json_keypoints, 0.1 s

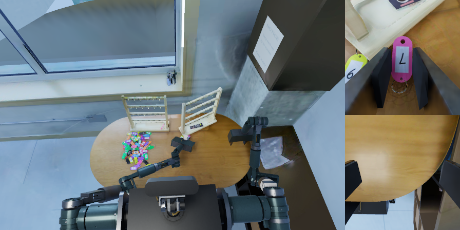R 426 -426 207, 2 -1 -100, 2 -100 1, 80. L 559 -123 27, 66 -37 -66, -42 -90 9, 20. Camera -95 -11 1415, 53 -1 -85, -5 -100 -2
{"right": {"points": [424.6, -424.5, 326.8, 425.6, -375.7, 206.3, 427.3, -475.7, 207.3]}, "left": {"points": [479.8, -78.6, 105.7, 550.2, -140.8, 28.4, 566.9, -104.8, 24.9]}}

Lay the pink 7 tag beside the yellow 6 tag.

{"right": {"points": [424.5, -424.4, 326.8, 425.5, -376.0, 206.3, 427.4, -475.0, 207.3]}, "left": {"points": [479.8, -78.3, 104.8, 546.8, -147.1, 28.1, 569.5, -99.2, 23.4]}}
